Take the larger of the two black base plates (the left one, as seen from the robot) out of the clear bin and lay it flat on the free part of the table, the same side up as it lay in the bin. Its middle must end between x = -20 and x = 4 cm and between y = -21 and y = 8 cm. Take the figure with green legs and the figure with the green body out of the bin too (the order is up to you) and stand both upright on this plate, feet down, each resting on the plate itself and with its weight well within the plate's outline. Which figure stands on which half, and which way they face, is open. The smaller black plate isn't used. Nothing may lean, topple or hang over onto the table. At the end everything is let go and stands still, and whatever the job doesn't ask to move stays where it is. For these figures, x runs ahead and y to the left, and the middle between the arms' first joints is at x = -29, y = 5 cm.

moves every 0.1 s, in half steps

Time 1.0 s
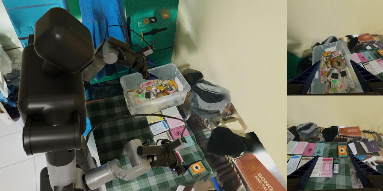C551 R546754367575556535541502409103e433721323 L517723471583555510513499401104e411722455

L493522499499502516485
L487546499499504533485
L486552500499504538491e541478567
L487552499496504538500e539472574
L484554502499506538500
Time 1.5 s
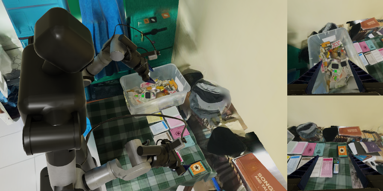C551 R546754367575556535541502409103e433721323 L513735471564576506509501400090e419717465

L484552499499506538500
L484552499498506540500e546470542
L486552497498506540500e544464546
L483554503501504540500
L484554499499504538500
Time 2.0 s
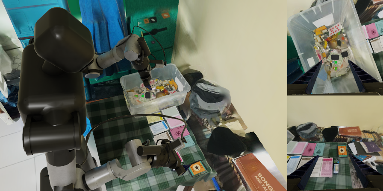C551 R546754367575556535541502409103e433721323 L509748471534594503504501400090e431711473

L484550499498504537500
L486542500498504531500e537464528
L489532506499502524500
L496518501502502513500
L496514499500502511500
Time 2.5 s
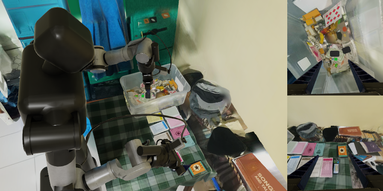C551 R546754367575556535541502409103e433721323 L506756471515599501502501400090e439705476

L494518497499502513500e516474524
L494516500499502513500e515468528
L494514509502500510500
L497512500500500508500
L496512499500502508500
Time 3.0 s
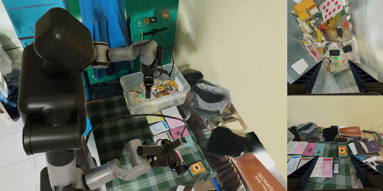C551 R546754367575556535541502409103e433721323 L505760471505600500501500400090e442700479

L497510497500502508500e514474517
L496510499500500508500e514470522
L499504507
hold
hold
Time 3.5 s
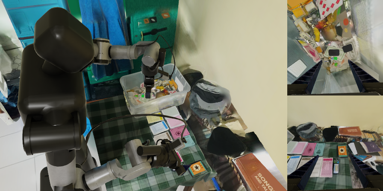C551 R546754367575556535541502409103e433721323 L504762470500600500500500400090e445697481

hold
L503528506503502500494
L507556510506504500494
L502560507504504501488
L499548504503504500488
L497528503501502501488e500494506
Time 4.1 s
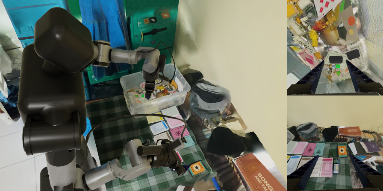C551 R546754367575556535541502409103e433721323 L506773472501600503497503400073e445698479

L496514499500500503488e504488510
L499504504501500501488
L499504504501500499488
L499502504501500499488
L497502503500500500488
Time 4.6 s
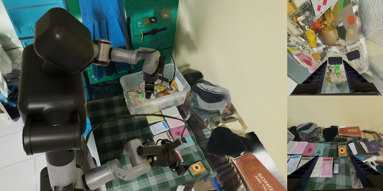C551 R546754367575556535541502409103e433721323 L506774472501600503497503400053e445697480

L497502503501500501488
L499502501501500501488
L499502501500500500488
L499502501500500500494
L499500501500500500494
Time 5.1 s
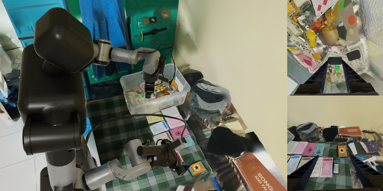C551 R546754367575556535541502409103e433721323 L506774472501600503497503400047e446697481

L499452501500500500494
L499404501500500500504
L508428500
L507476498
hold
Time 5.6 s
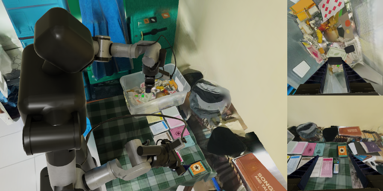C551 R546754367575556535541502409103e433721323 L506762472501600504497504400047e446693483

hold
L491472463499488501500
L486442428497476500500
L490430407497476497500
L490430410497474497500e527456512
L489446425499480499500
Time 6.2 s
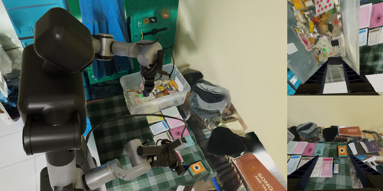C551 R546754367575556535541502409103e433721323 L502748454499600501520501402047e450690483

L492460436500484497500
L489468437500484500500
L491474435500484500500e527474490
L491482432500482500500
L491486438499486499500
